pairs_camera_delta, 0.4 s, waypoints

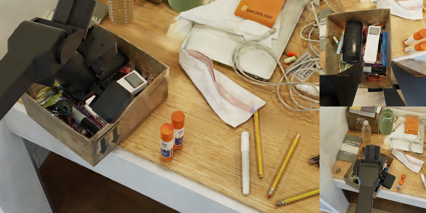R -117 -31 949, 22 22 95, 75 58 -31, 53. Camera 932, 0 -56 -83

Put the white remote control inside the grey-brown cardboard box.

position x=-9 y=+4 z=-81 rotation rx=+2.2 ry=-4.5 rz=-12.6 grip=-1
